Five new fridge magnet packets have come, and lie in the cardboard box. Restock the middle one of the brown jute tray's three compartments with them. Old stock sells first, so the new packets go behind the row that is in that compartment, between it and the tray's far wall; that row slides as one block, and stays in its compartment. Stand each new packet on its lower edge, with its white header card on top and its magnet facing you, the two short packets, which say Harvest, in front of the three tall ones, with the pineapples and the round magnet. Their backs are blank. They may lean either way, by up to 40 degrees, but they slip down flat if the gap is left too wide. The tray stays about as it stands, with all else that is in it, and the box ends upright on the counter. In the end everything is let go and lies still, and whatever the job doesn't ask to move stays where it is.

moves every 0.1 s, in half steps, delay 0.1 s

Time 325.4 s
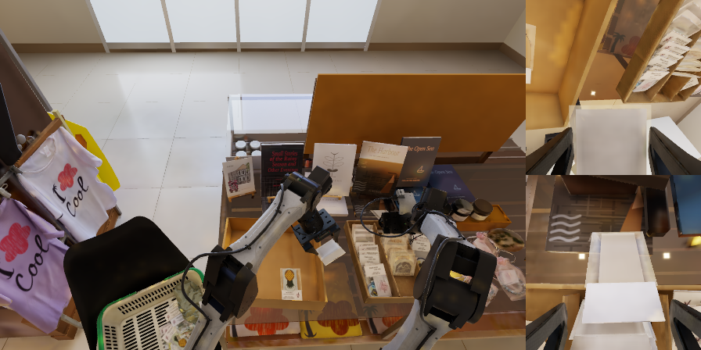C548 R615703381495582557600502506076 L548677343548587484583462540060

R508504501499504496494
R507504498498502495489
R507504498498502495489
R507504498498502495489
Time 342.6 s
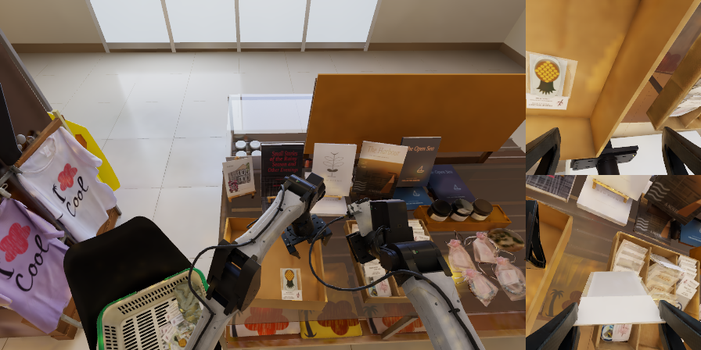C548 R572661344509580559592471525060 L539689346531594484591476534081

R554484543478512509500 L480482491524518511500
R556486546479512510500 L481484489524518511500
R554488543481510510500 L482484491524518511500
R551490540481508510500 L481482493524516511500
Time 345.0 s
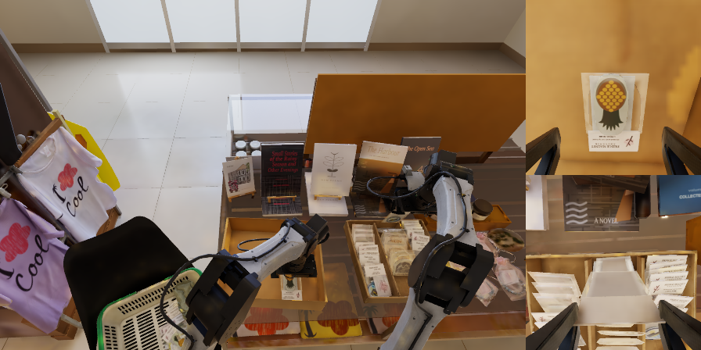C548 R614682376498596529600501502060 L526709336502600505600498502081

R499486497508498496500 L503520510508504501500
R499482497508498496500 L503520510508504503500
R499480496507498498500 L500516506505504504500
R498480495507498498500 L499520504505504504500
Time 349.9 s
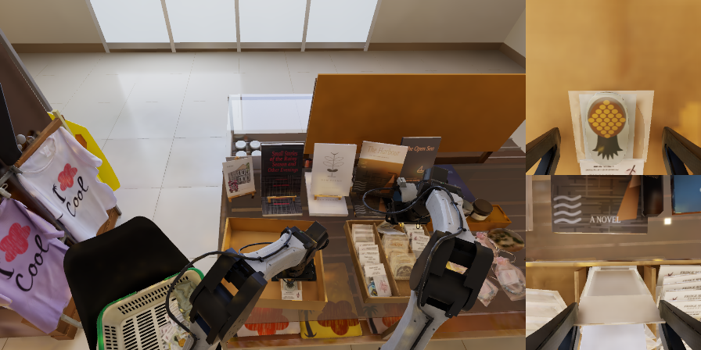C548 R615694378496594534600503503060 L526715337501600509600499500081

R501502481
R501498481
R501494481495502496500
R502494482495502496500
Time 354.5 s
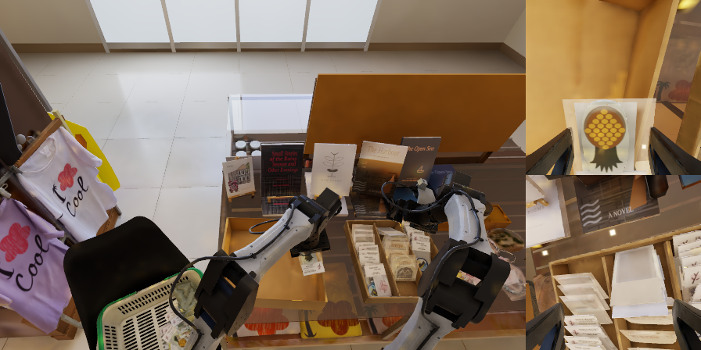C548 R612686370474588540592535482093 L538690348516598515597481517060

R475442457498528546500 L566462558517462466500
R476436461498526546500 L575450562521462461500
R473434464500526547500 L578442560521462459500
R472432466501524545500 L580438555521464459500
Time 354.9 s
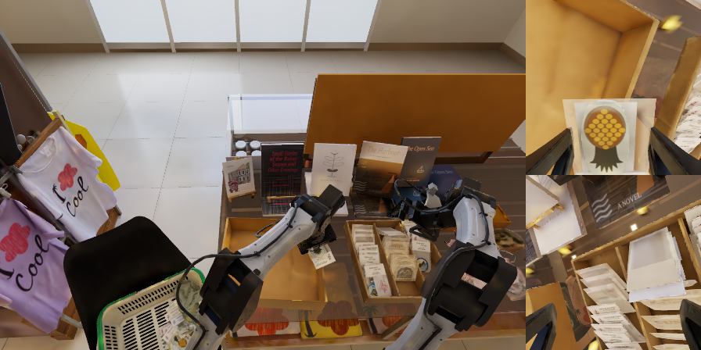C548 R610684367461582542579553470094 L546689354525594523589468533060

R473430469501524545500 L581434551522466457500
R475430470501522545500 L576432549521468459500
R477430470501522545500 L573428550521468459500
R479428471501522545500 L570426553521468459500
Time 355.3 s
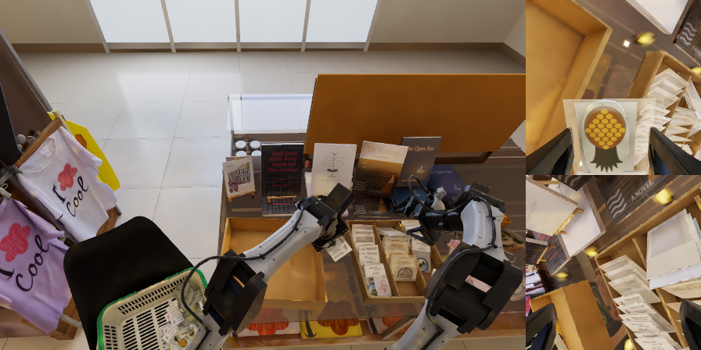C548 R608679366449572547561569460094 L558685358537587533576451543060

R478428473501522545500 L567424554521468459500
R481428472498522546500 L564424553523468460500
R481428470497522548500 L563422555523466460500
R486428469497524550500 L560420556523466460500
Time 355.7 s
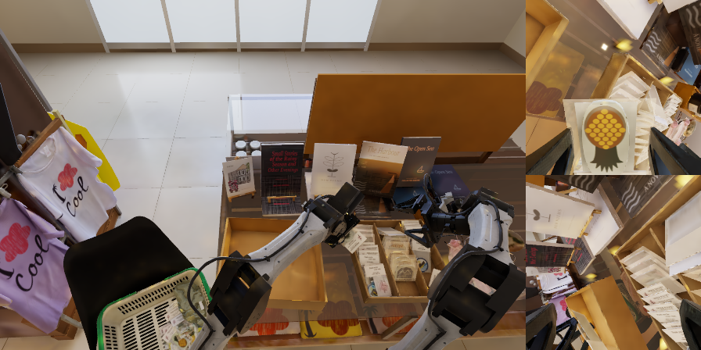C548 R607675365442563552544578455094 L565682361543580541564441549060

R488430468498524552500 L560420558523466460500
R490430469497524556500 L556420557523466460500
R489432466494524557500 L552422557524466458500
R491434467493524559500 L548422556522466457500
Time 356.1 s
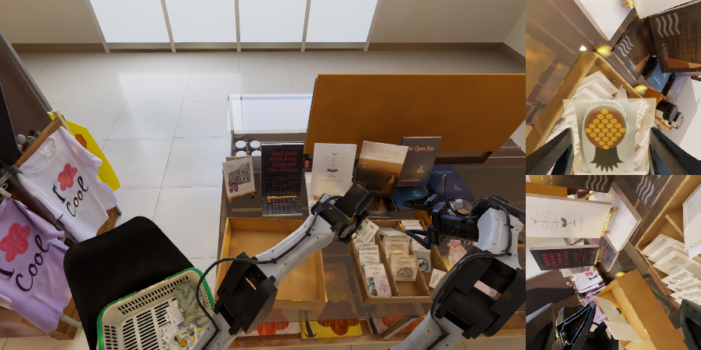C548 R608669363436550559520584450094 L573678366548572550548430554060

R493438466493524559500 L546422555522468457500
R475448474492520550500 L543420552521470459500
R458460480494514540500 L539420546521472461500
R449462488496510528500 L532420541519476464500
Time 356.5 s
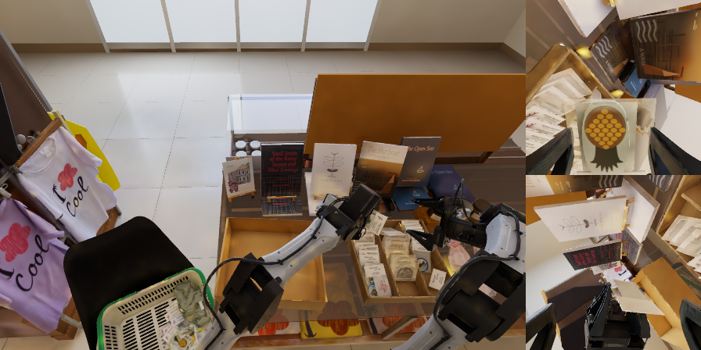C548 R608666361433538564495583445094 L579676370551563558531423556060

R453454496502506518500 L525422537519480466500
R465456496507504511500 L517426534517484472500
R474466497506504506500 L511432529516486478500
R478474496504502506500 L508438526514490484500
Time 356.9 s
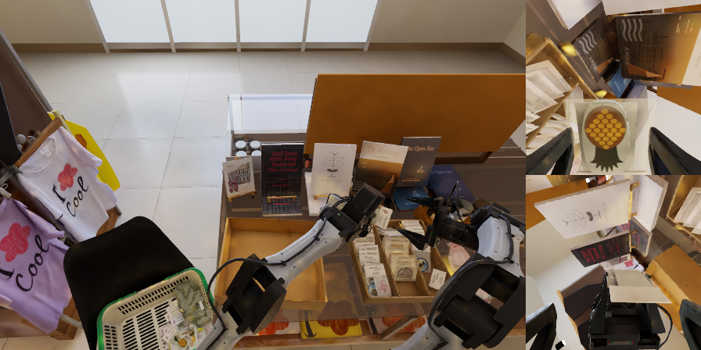C548 R604664362432534565488582445094 L582674372552558562521420557060

R475476497505502504500 L507442522516492487500
R473474499506500502500 L507442522516492487500
R472476496506500502500 L505444521515492488500
R475474497506500502500 L505448517512494490500
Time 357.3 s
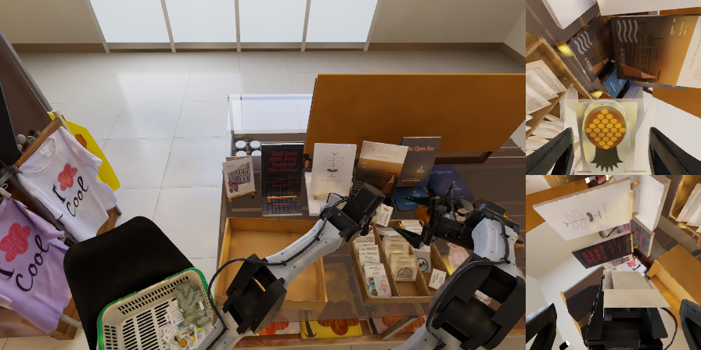C548 R601665364432534565487582444094 L582672373552555565518419555060

R479474492506500500500 L504460512510496491500
R484474490506500500500 L501484504504498495500
R486474486
R487474484
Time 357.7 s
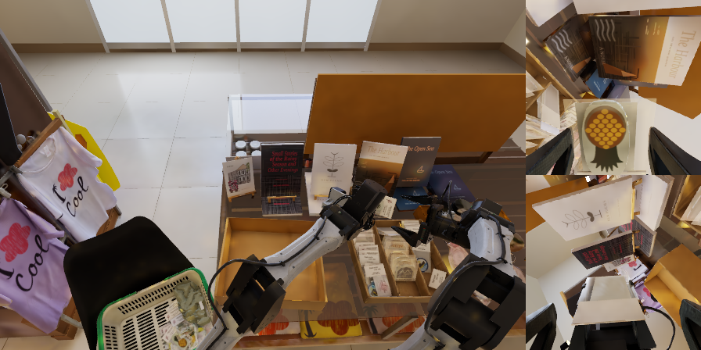C548 R601665365432534565487582444094 L583666375553550568513415552060

R485474484 L497502497
R485474484 L497504497
R488476487 L497504497
R493484491 L497504497
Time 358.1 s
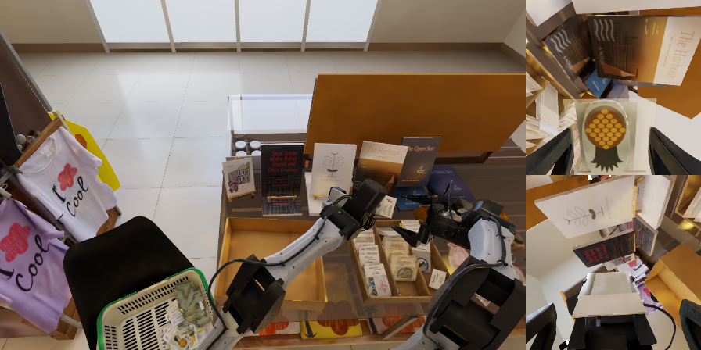C548 R599662364433533566488583446094 L583667375553550568513415552060

R496498494
R499504497 L499496497
R499504497 L499492497
L498492499
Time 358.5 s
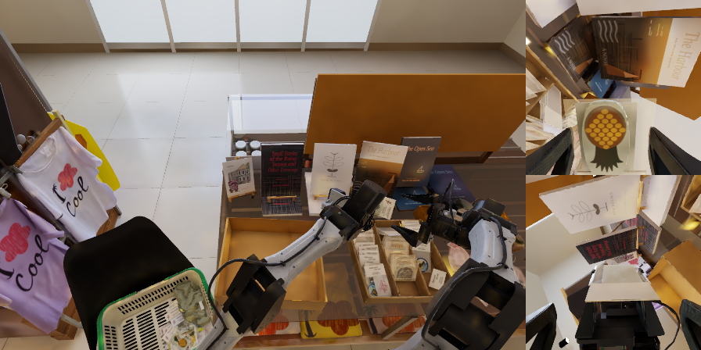C548 R599661363432532566487584447094 L583668375553551568514416552060

L499492497
L501492498
L501492498
L501492498
L499492497
L499492497
L500492500
L500494500
L500492500
L501494498
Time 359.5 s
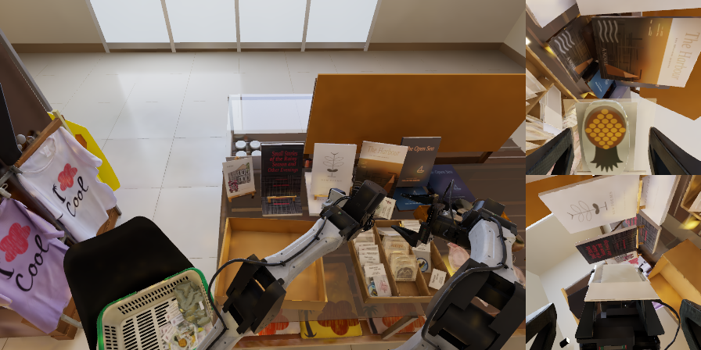C548 R599661363432532566487583446094 L583668375553551568514416552060

L501494498
L500494500
L500494500
R492508505 L501494498
R484514509498502499500 L500492500
R475514516 L500492500
R471504528504502495500 L500492500
R486492527507502492500 L500494500
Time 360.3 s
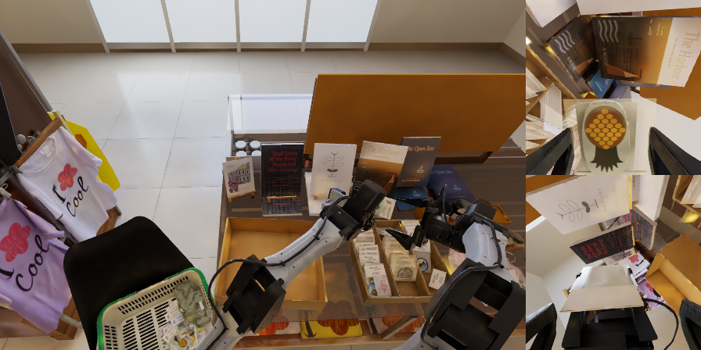C548 R593665363430531564484581443094 L583667375553551568514416552060

R500490523508504490500
R511492517505504491494
R510494512503504491494
R507494511503504492489
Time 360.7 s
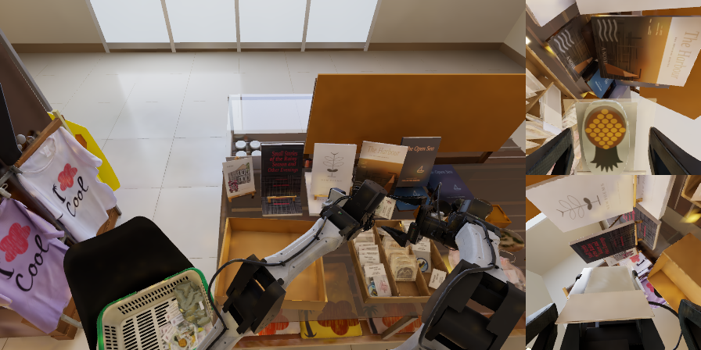C548 R593664365430531565484581444089 L583667375553551568514416552060

R507494511503504492489
R505494508503502492489
R502496505502502494489
R501498504501500496489
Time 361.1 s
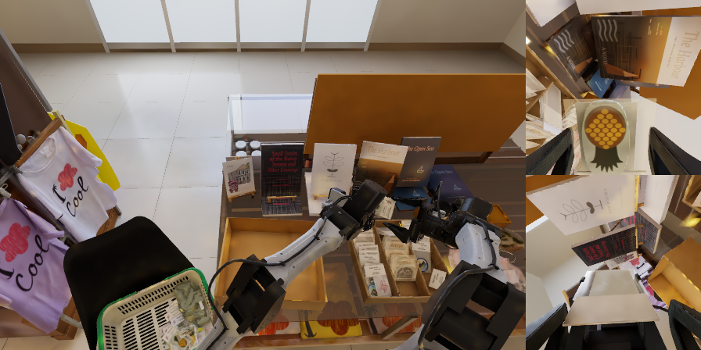C548 R594664366432532566485582445072 L583667375553551568514416552060

R499498502503500497489
R500498500503500499489
R498500499500500500489 L500496500
R498502499499500502489 L499496502
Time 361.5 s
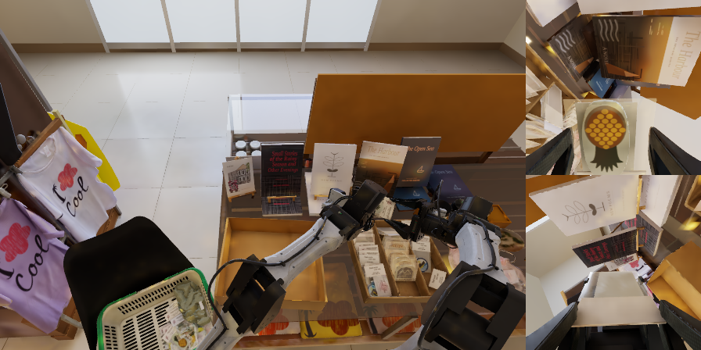C548 R594663366433532567486583446061 L583667375553551567514416553060

R498504499499498502494
R498504499499498502494
R498504499499498502494 L499498502502500501522
R498504499499500502504 L499498502502500501522
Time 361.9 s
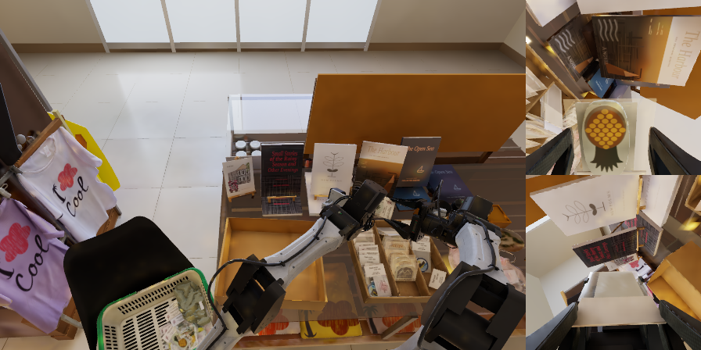C548 R594663366433532567486583446060 L583667375553551567514416553068

L499498502502500501514
hold
L501506503
L501506503
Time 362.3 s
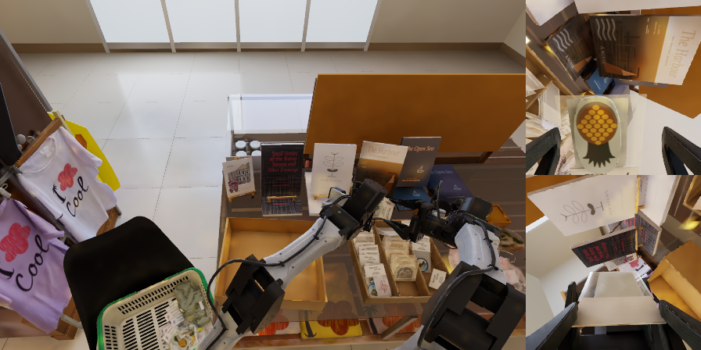C548 R594664366433533567486583445060 L582666374553551568514416552081

R527500497501498496500 L493498491
R551500493501496492500 L484488479
R546502502501490479500 L473484469501500504500
R530512507501486468500 L467482462500502506500
R501520504499482461500 L461498462499504515500
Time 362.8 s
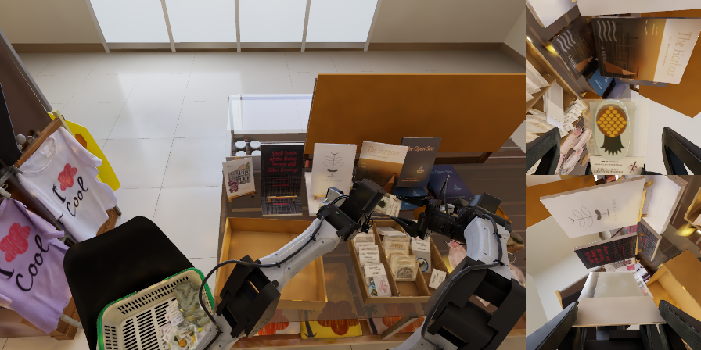C548 R600662367434537566498586449061 L578661370553551567515416552081

R491520507499480457500 L452518463497504525500
R492520510499478455500 L450540469497506533500
R498522510498478452500 L444556471493506542500
R505524508498480452500 L442562472490506545500
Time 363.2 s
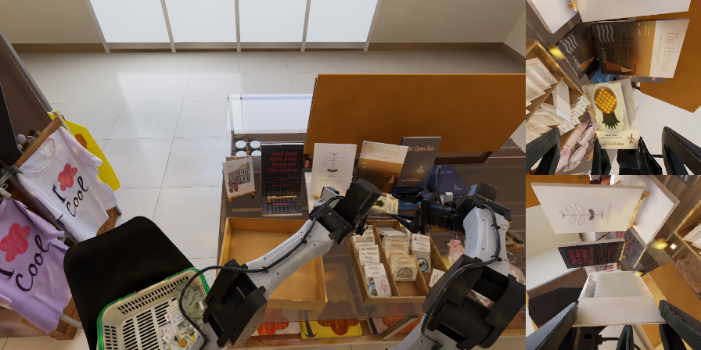C548 R597661369437548561519586453061 L573659367552554567522417551081

R509524505496480454500 L437564473489506547500
R511522504496480454500 L434560472489506547500
R514522503495480456500 L431554468489508547500
R516522502495478456500 L429548468488506545500
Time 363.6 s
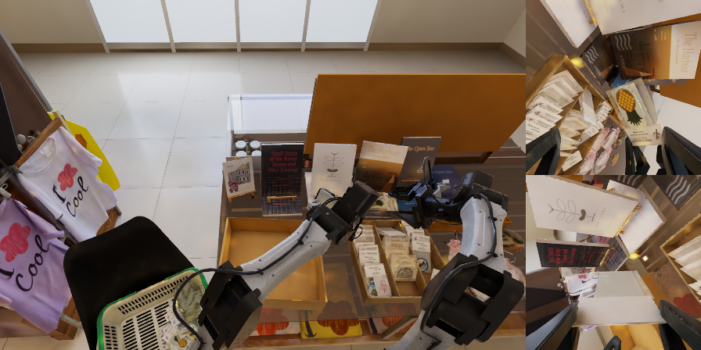C548 R598661371444560557542580458061 L567662363545563563537422551081

R519524501494478457500 L427546467488506545500
R522524499494478457500 L424546468488506545500
R522524497492478457500 L422546469488506545500
R526524499493478455500 L422544469488504545500
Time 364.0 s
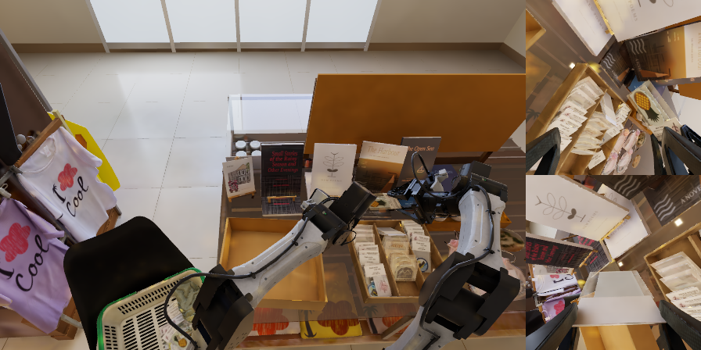C548 R599661372452570553562570464061 L561662358539569560549429550081

R530524500493476455500 L419542471489504543500
R532526501491476454500 L420540469489504543500
R535528502492474452500 L418540468487504542500
R537530503490474452500 L418538468487504542500
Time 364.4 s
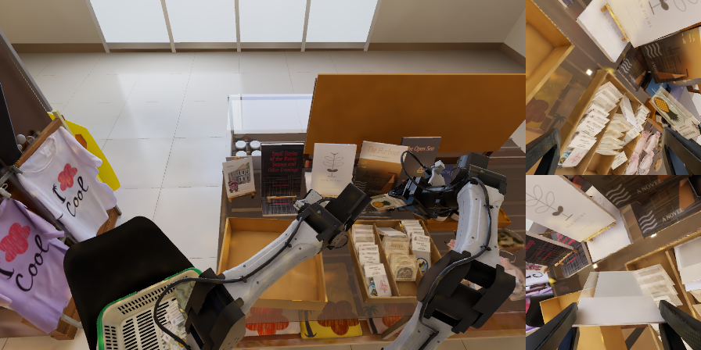C548 R602661373462578549578555472061 L553662355533575558559436549081

R540530502488472451500 L418540468486504544500
R543530505489472449500 L416542467487504546500
R545530506489472449500 L416542467487504546500
R545532506487472448500 L415542469487504546500
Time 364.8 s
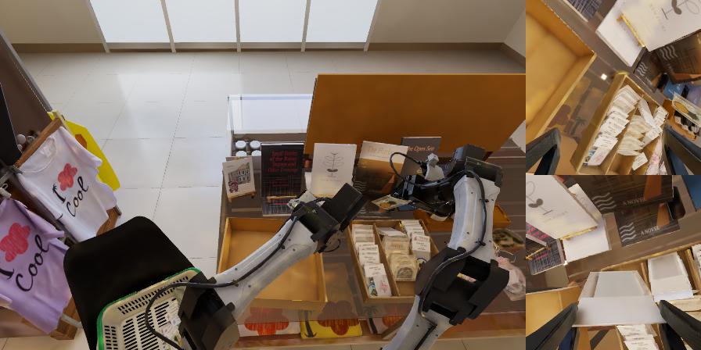C548 R606662375475586545592536483061 L546661351525579556568445548081

R547530506487472448500 L415540469485504546500
R548530509484472450500 L415540469485504546500
R548528509484472450500 L414540469485504546500
R541550504485478458500 L410538467485504548500
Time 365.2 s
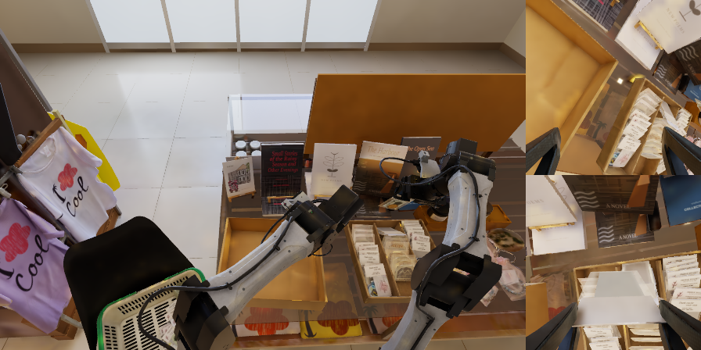C548 R611664377491591540599512496061 L538662347515583553577457546081

R531570496486484469500 L412536468485504546500
R527574497489490479500 L421536471487504542500
R525548501496494482500 L436536477487502536500
R525518507507496481500 L450534484490500528500
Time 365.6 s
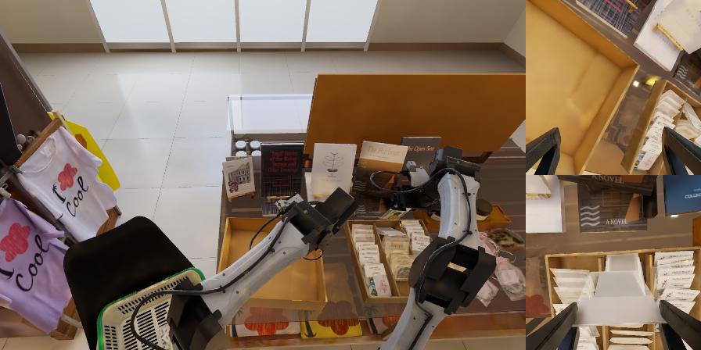C548 R612677375493595530600507500061 L533662345508585551582465545081

R523500508508496484500 L458534487489498524500
R519496505507498486500 L461532490490498522500
R519494505507498486500 L463532491490498522500
R517500500505498487500 L463530491491498520500
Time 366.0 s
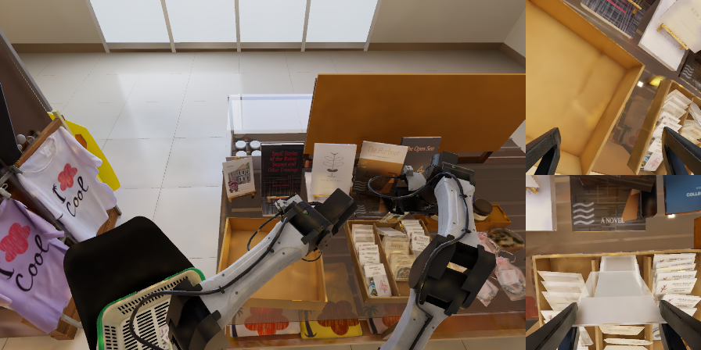C548 R613680376494595531600506501061 L531663344507586551583467545081

R515496499504498489500 L469530491491498518500
R516494502505498487500 L479522492493498512500
R517494500505498487500 L491512497497498508500
R516498497504498489500 L496508499
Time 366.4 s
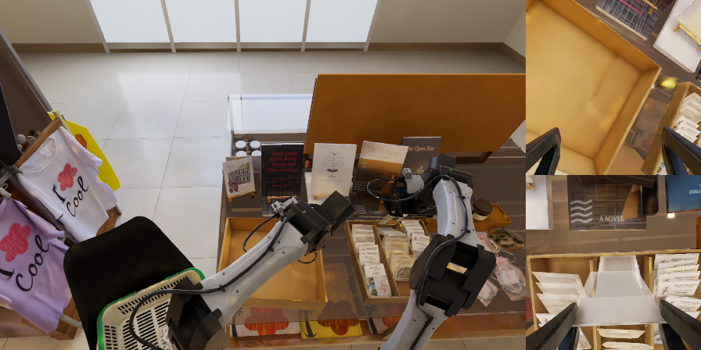C548 R613683375495595531600505501061 L527665343500588548585474546081

R515498499504500489500 L500508500
R515492499504500489500 L502508501
R516486502504500489500 L504506501
R516482502504500489500 L504506501
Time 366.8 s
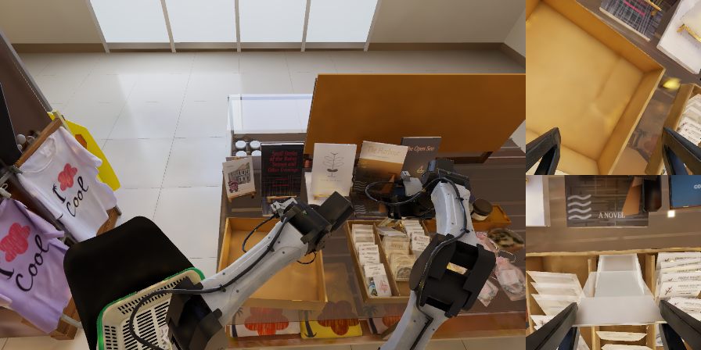C548 R613685375495595530600505501061 L527665343499588548585475546081

R515482499504500489500 L504504501
R515482499504500489500 L504504501
R515482499504500489500 L504504501
R513484500503498491500 L504504501
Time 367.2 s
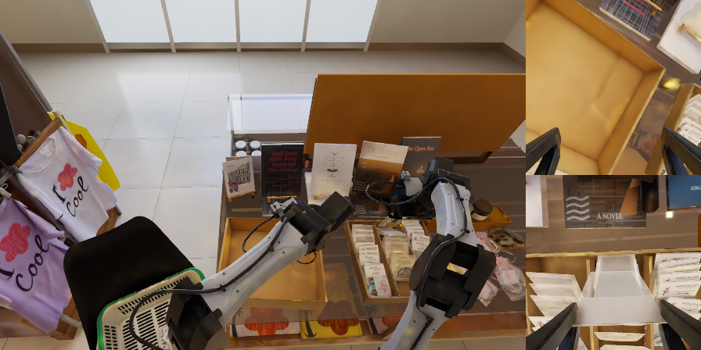C548 R614684375497595531600503501061 L527665343499588548585475546081

R509490499502498494500 L504504501
R506498500 L504504501
R504500499 L504504501
L504504501
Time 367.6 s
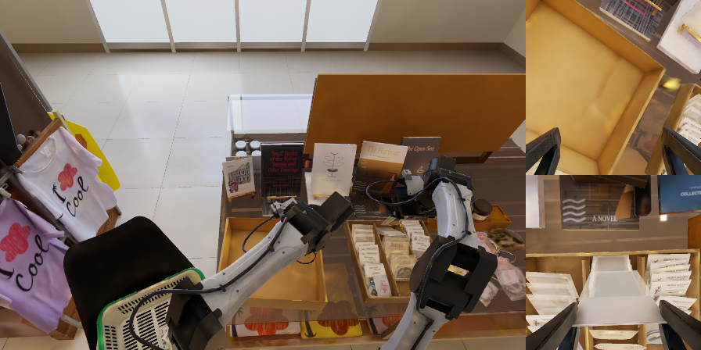C548 R615683375499595532600500502061 L527666343499588548585475547081

L504502501
L503500499
hold
hold
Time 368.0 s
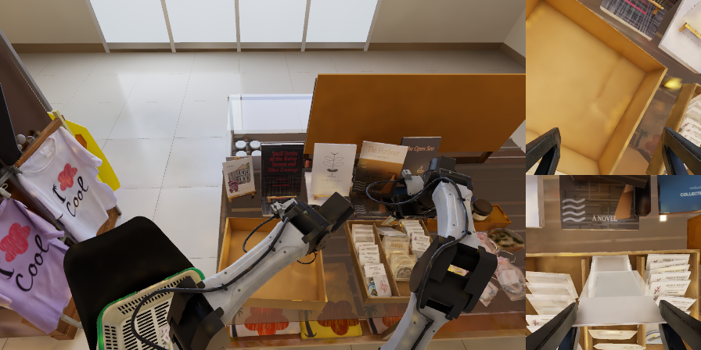C548 R615683375499595532600500503061 L527666343499588548585476547081

hold
R501514504
R502528507
R500544513499500504500
R499556515
R499546515
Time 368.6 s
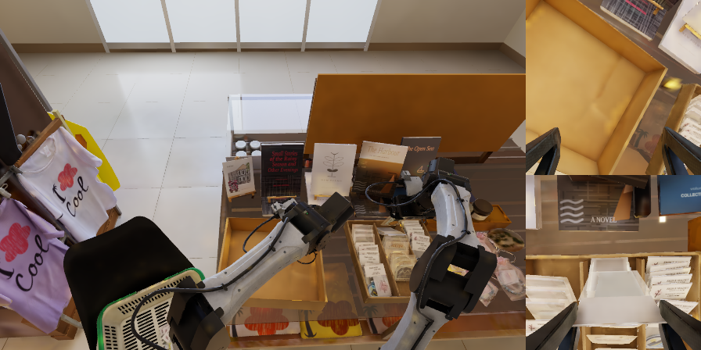C548 R615685376500594534600499503061 L527666343499588548585476547081

R498558512494500504500
R498564512492500505500
R497566509490502505500
R495570507489500507500
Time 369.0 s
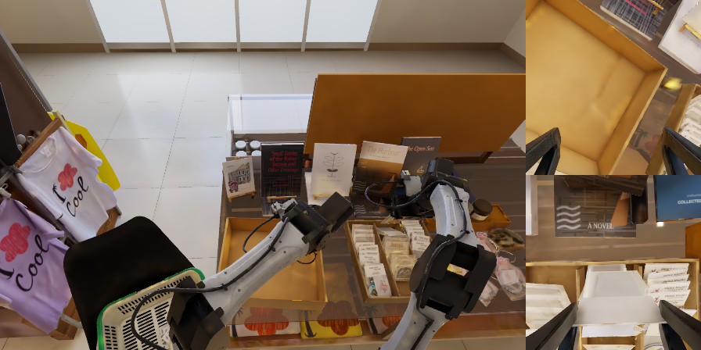C548 R616687378501594535600498503061 L527666343499588548585476547081

R494570504489500507500
R493564502489500507500
R493558495489500507500
R493554489490502505500
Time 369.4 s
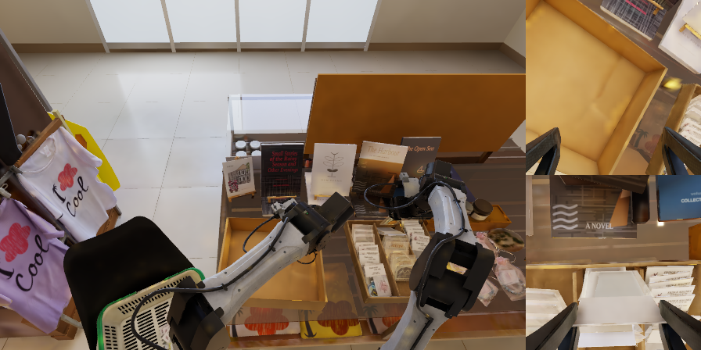C548 R616689378500594535600499503061 L527666343499588548585476547081

R493550489490500505500
R495542485490500505500
R497528486494500504500
R497526486494502504500
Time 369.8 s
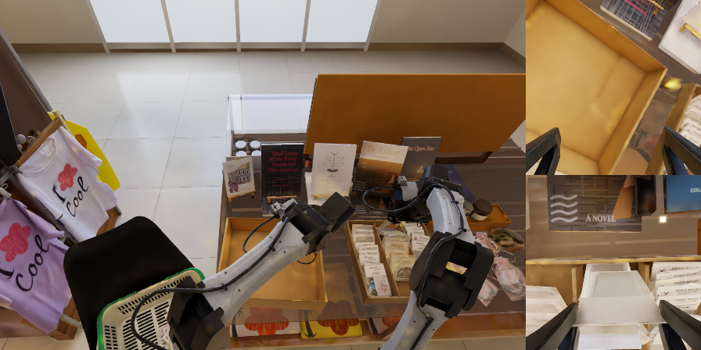C548 R615692377500594533600499503061 L527666343499588548585476547081

R494524487492500504500
R493520485492500504500
R493518485492500504500
R494520483492500504500
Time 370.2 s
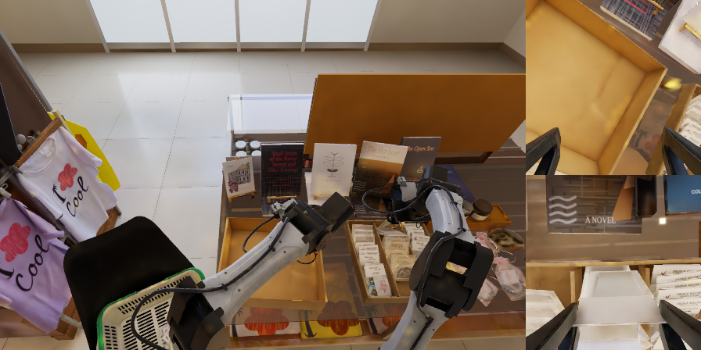C548 R616693377500594534600499503061 L527666343499588548585476547081

R494518483492500504500
R494516483490500503500
R495514485492500504500
R495514485492500504500
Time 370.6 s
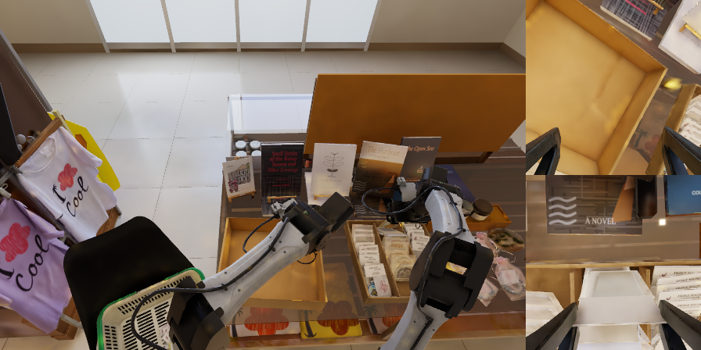C548 R615694377499594534600500503061 L527666343499588548585476547081

R495512485492500504500
R495512485492500504500
R494512487492500504500
R496510488493500502500
R496510488493500502500
R495510490493500502500
R495510490493500502500
R495510490495500502500
R496508492
R496508494
R498508495
R496508494
R497502503
R496496511
R498496510503502503500
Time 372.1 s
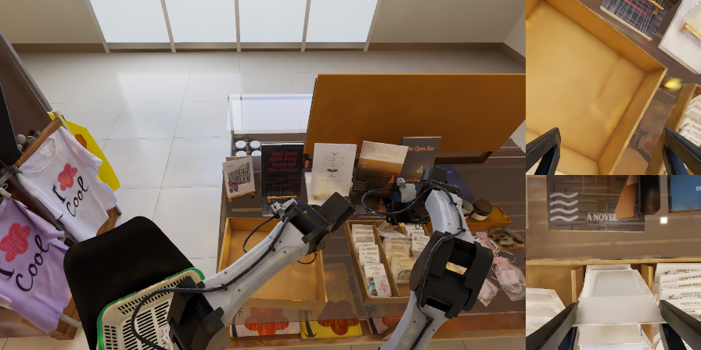C548 R615694376498595532600501503061 L527666343499588548585476547081

R502498511512502502500
R506504513521502501500
R505504510528502500500
R509498512528502500500
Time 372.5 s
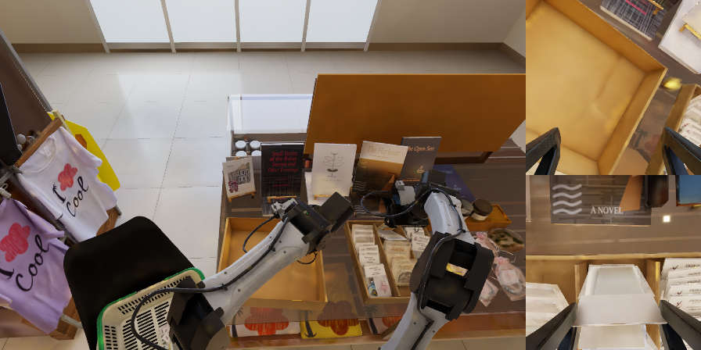C548 R613696374497594534600502504061 L527666343499588548585476547081

R513492517530502498500
R513494522526502499500
R513494522524502498500
R515490524520502497500
